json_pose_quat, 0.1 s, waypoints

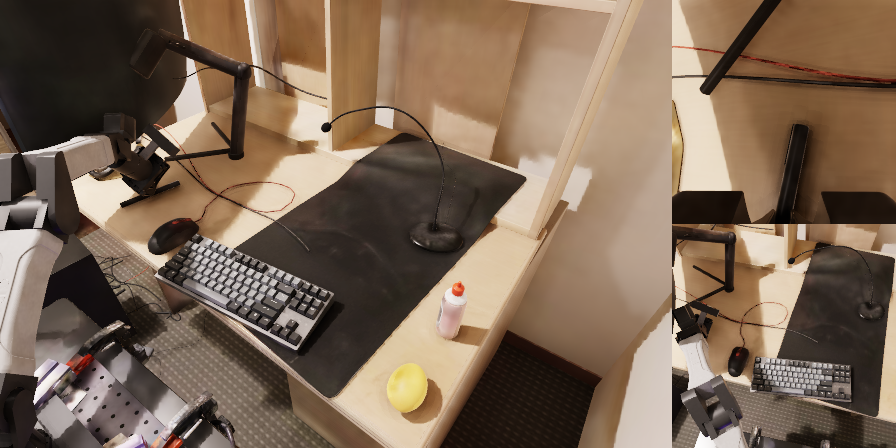R 487 426 20, 57 33 -75, 0 -92 -40, 12. Camera 78 -477 628, 62 45 -65, 58 -81 -1
{"arm": {"position": [0.487, 0.426, 0.020], "rotation": [0.194, -0.934, 0.061, -0.293], "gripper": 0.012}}

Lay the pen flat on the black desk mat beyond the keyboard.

{"arm": {"position": [0.483, 0.424, 0.036], "rotation": [0.191, -0.934, 0.064, -0.295], "gripper": 0.003}}
